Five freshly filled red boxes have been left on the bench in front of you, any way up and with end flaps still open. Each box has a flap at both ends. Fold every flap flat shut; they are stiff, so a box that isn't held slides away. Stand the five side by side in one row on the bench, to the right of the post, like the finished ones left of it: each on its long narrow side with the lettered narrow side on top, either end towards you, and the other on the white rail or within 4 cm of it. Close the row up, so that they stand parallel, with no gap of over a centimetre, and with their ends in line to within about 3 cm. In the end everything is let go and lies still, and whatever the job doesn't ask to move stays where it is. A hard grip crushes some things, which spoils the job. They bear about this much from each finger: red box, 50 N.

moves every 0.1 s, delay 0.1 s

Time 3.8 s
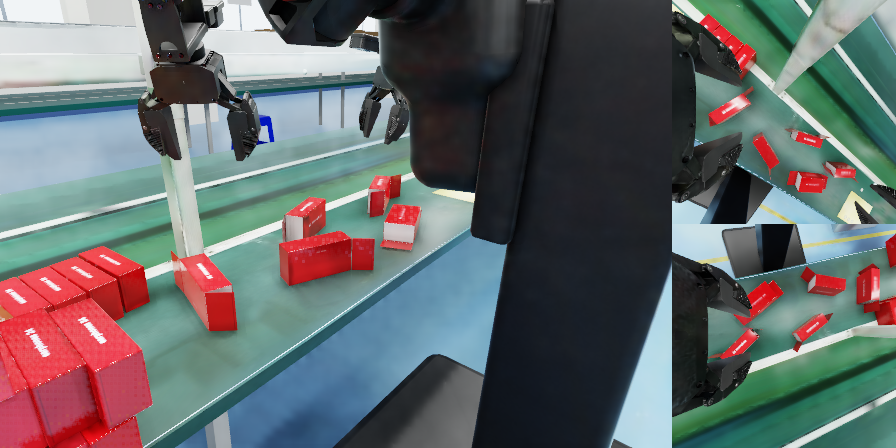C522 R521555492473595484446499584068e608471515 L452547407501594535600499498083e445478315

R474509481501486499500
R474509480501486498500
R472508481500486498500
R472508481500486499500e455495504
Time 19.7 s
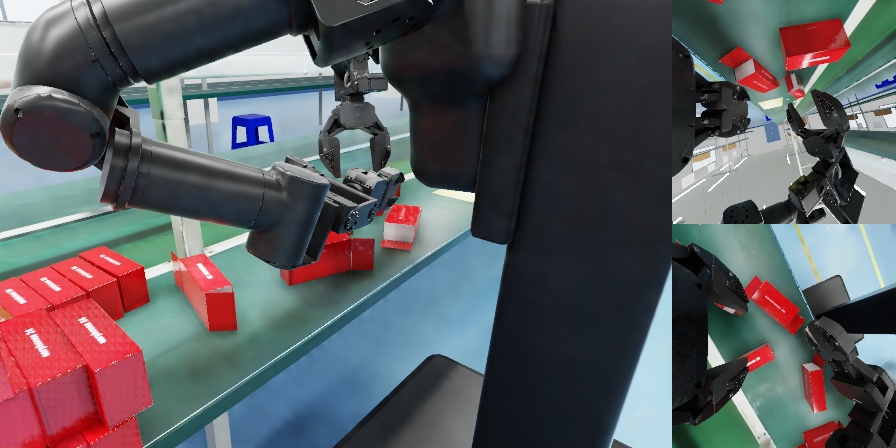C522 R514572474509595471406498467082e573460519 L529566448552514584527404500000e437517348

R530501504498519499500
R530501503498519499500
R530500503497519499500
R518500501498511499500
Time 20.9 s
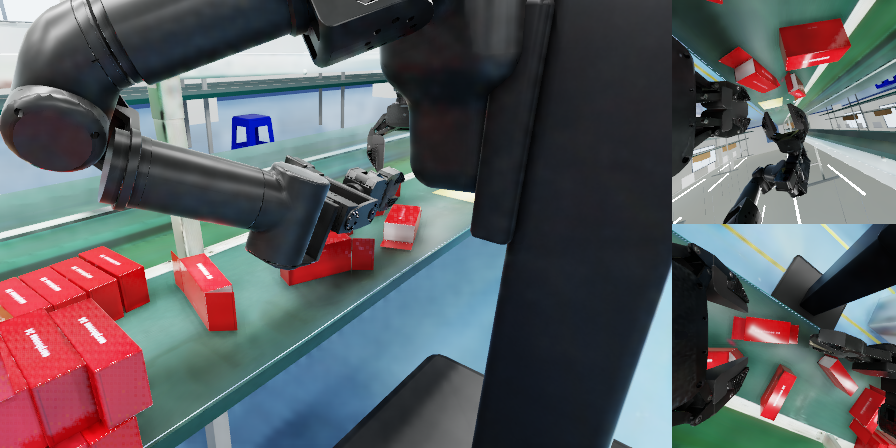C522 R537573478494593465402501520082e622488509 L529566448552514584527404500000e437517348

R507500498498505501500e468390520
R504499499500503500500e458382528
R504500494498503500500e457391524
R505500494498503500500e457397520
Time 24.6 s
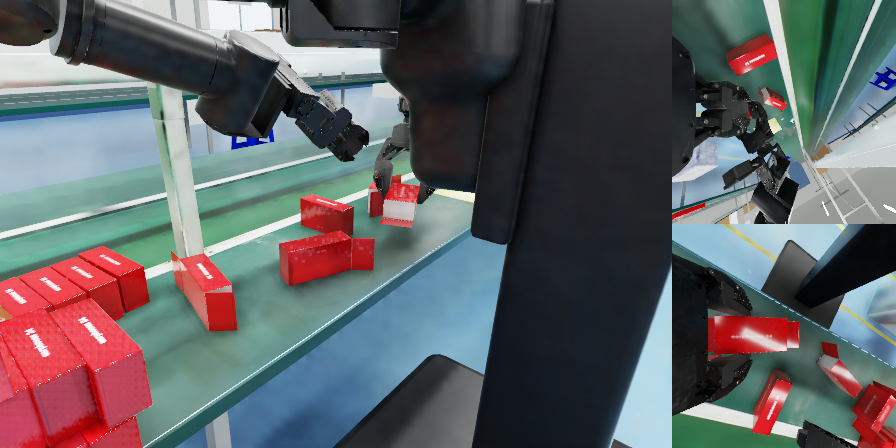C522 R536582470486593466403495525064e621488509 L510551463545551573568427509000e428487356

R491487500507490514490 L489490511498502507500
R491488499507489514490 L488490511498501508500
R490488498506489514490 L489489510499502508500
R490489499506490514490 L489490510499502507500
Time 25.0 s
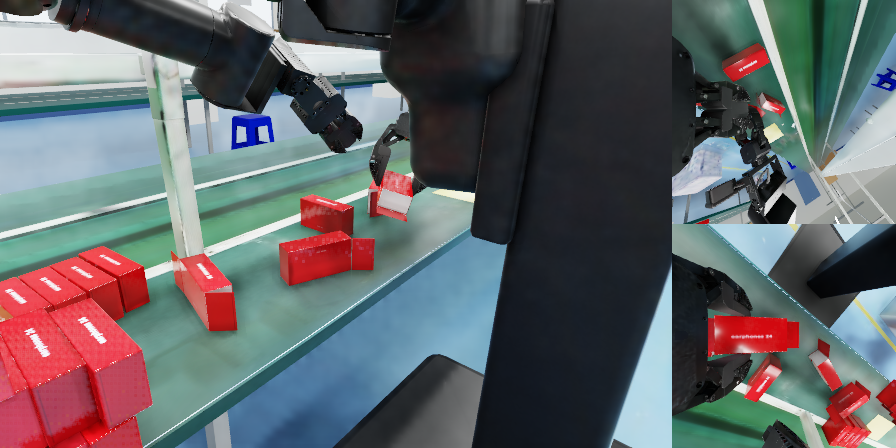C522 R530576471468591473405469507064e625478507 L506547466541559569576436509000e428480360

R489488500507490514490 L489490511498501507500
R490488499507490514490 L489490511498501507500
R490488499506489514490 L489489511498502508500
R491489499506489514490 L489490510498502508500
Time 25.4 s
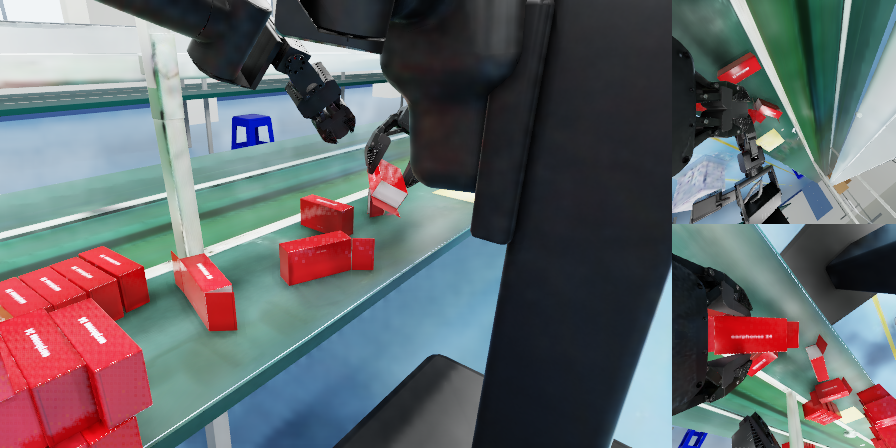C522 R525571471454586476413451491064e627472504 L502545469537565566582443510000e428474363

R489490502507490514490 L490489511499502507500
R490490501507491513490 L489490510498501507500
R490489501507490514490 L489490510498501507500
R490489501506490514490 L490489511499502507500
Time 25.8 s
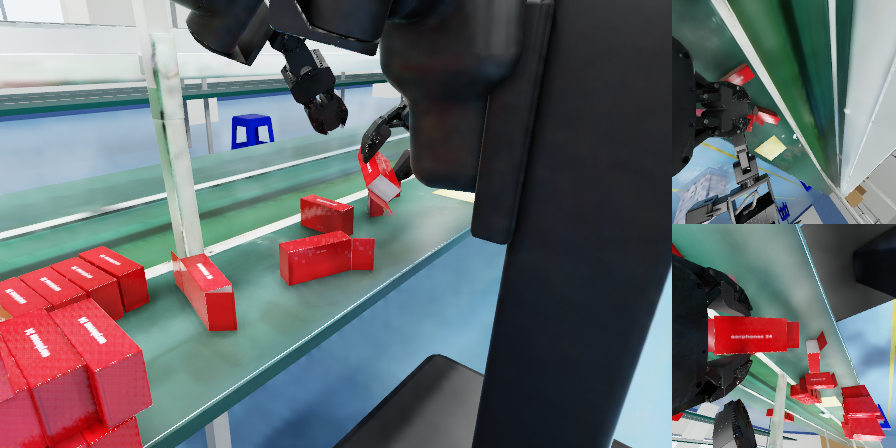C522 R520566471440577477429436472064e628468503 L498541472532571563587452510000e430467367

R490490502506490514490 L489490511498502507500
R490490502507490514490 L489490510498502508500
R490490502507491514490 L489489510498501508500
R489489501507491514490 L490489510498501507500
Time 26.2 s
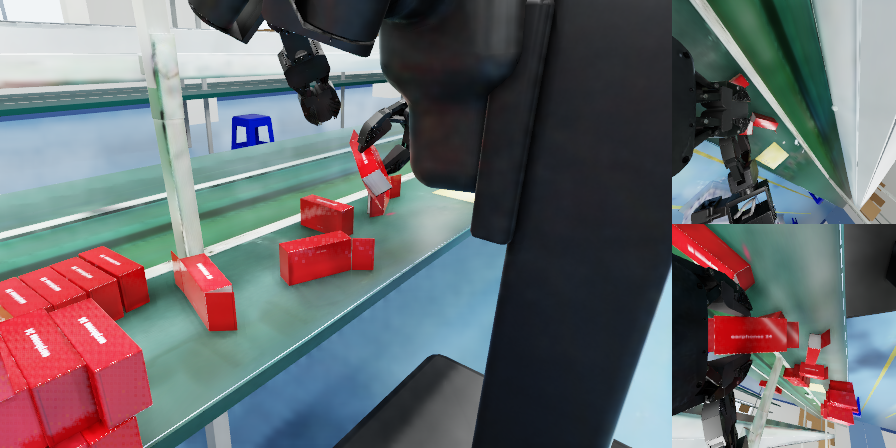C522 R514560472427563473453425453064e628467502 L493537476525577559593464509000e432460372

R490490502506491512490 L491490510499502506500
R491492502504493511490 L492492509499501505500
R492493502504494509490 L493494507499501505500
R496497501502497505490 L497496504
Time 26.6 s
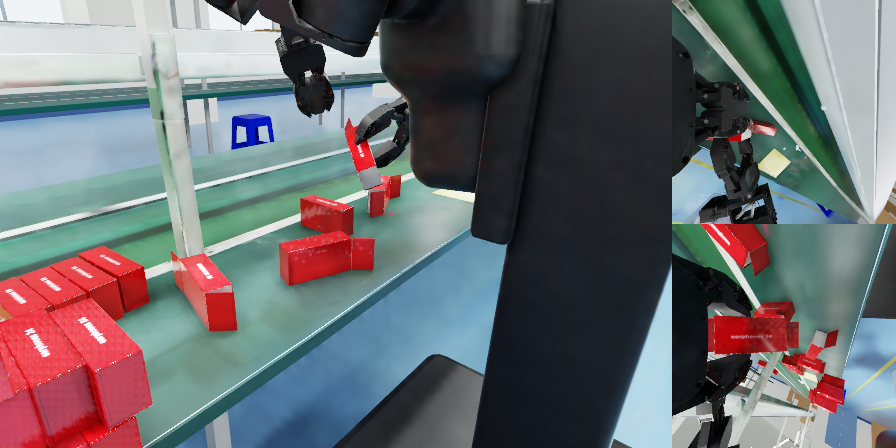C522 R511556472421553469470423444064e628468502 L490534479520579557595470508000e434455375

R496497501502497504490 L497496504499500502500
R496496501502497505490 L497496503
R495495501502497505490 L497495505500500502500
R495495501502497505490e503507499 L497496504500501503500
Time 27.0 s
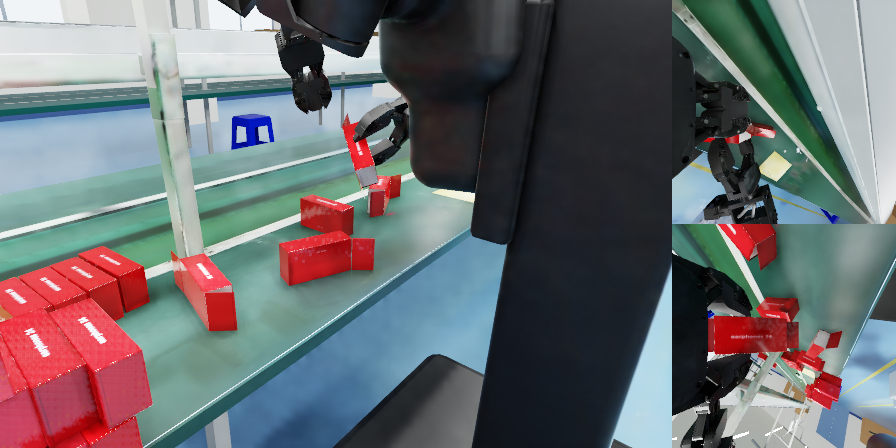C522 R509555472419549467478423440064e628470503 L489533480518581556596473508000e435453377

R495495501503496506490e503508500 L497496504499501503500
R496496501502497505490 L496496504
R498498501 L498497503
hold
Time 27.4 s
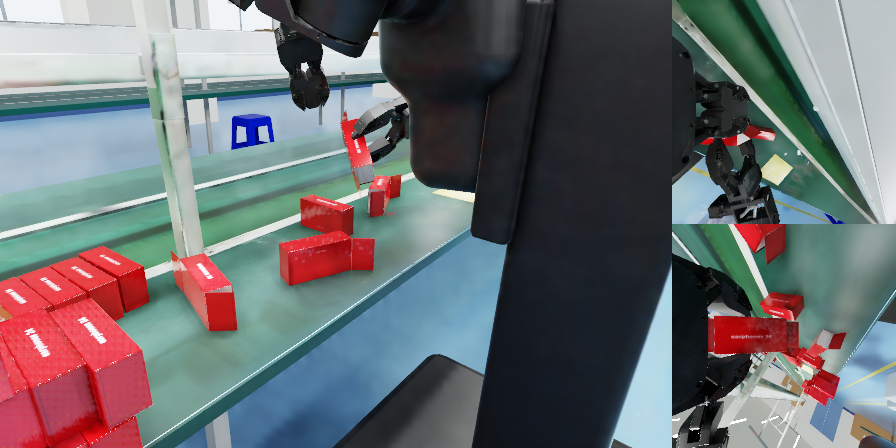C522 R508553472418545465485424437064e628472503 L487532481516582555597477507000e437452378

hold
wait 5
R499500499 L502512507
R498500498 L503524514
R498500498 L506531515
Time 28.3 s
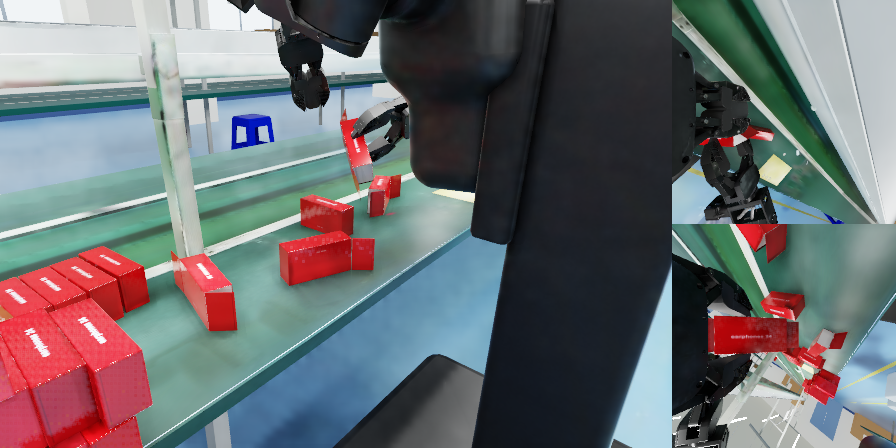C522 R507553472417544465486424437064e628472503 L488534484516581556597477507000e437453381

R498500498 L508530515
R498499497 L519517506
R497499497 L529505497
R498499498 L536500492
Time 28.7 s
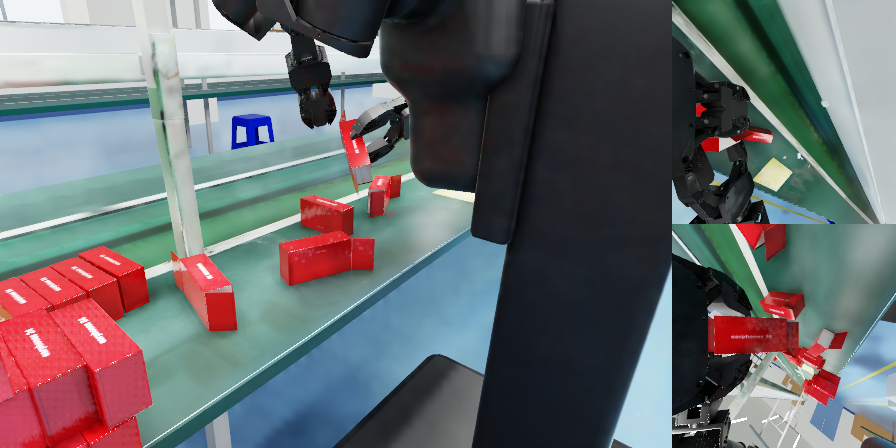C522 R507553472417544465486424437064e628473503 L493542488515582556597477508000e438457389

R499499499 L537502490
R499498500 L527505489
R499497501 L516506490
R499498500 L505504495
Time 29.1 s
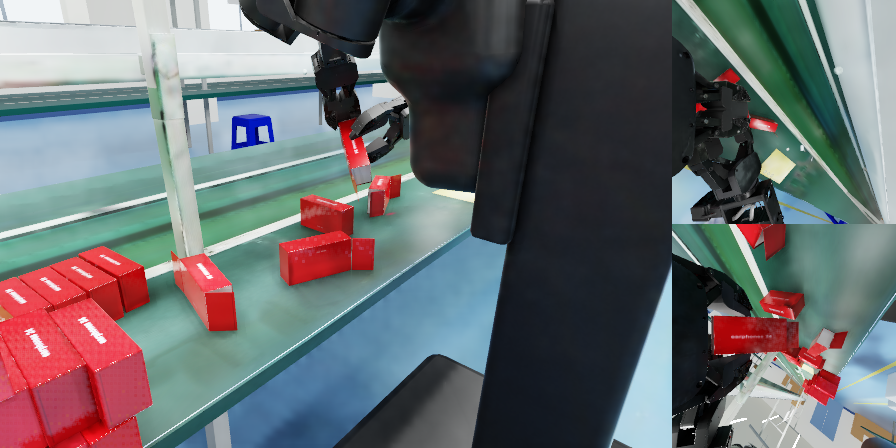C522 R507553472417544465486424437064e628473504 L504543485515581556597477507000e439457393

R500500499 L502502498
L499487495
L495473492
L494474495
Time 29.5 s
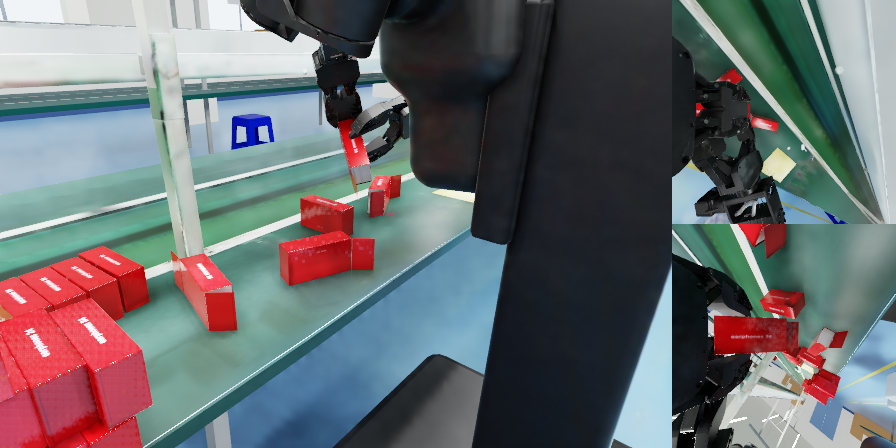C522 R506553471417544465486424437064e628473504 L504540483516582555597476507000e439456391

L493481486
L493486472501499500500
L495491480
R499497504 L494506484503499500500
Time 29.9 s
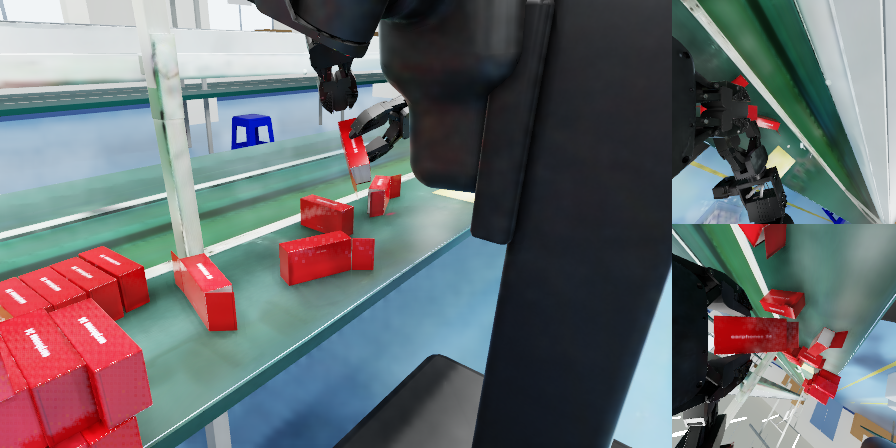C522 R506553471417544465486424437064e628473504 L501532476516581556597476507000e437453382

R498493509 L490516479505499500500
R497490513 L489525472504499500500
R496490514 L489525473504498500500
R496489514 L489525473504498500500
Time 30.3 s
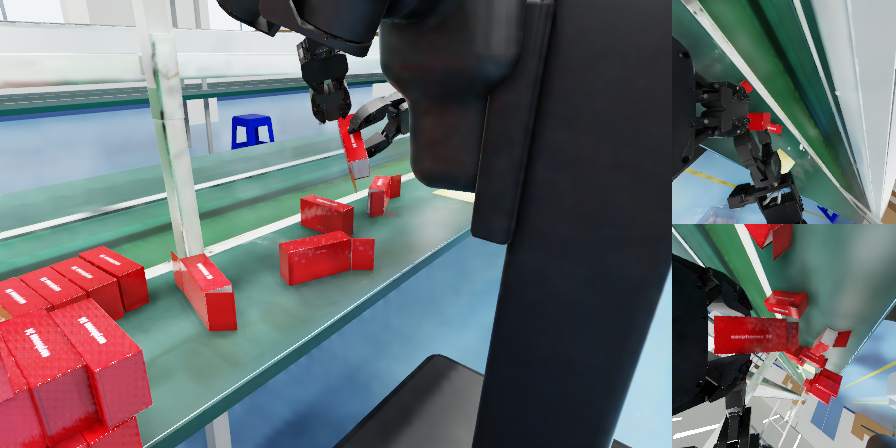C522 R506550475418544465486423437064e628472503 L497538469514577562597477507000e433459371

R496489514 L489525473504498499500
R496489514 L490525473504498499500
R496489513 L490525473504498499500
R498493509 L493527475504499499500
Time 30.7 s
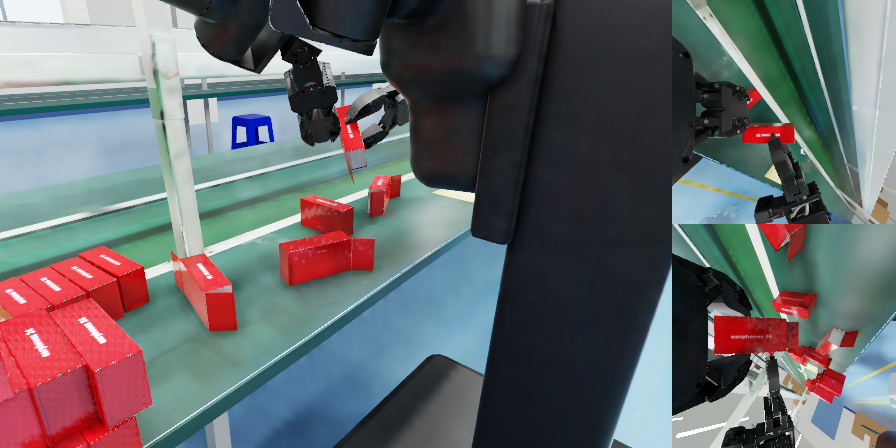C522 R504547480418544465486423437064e628470503 L492547459512572568597478507000e429469358

R499496505 L495530477503499499500
R500498501 L501531493
L505531509
L510526518
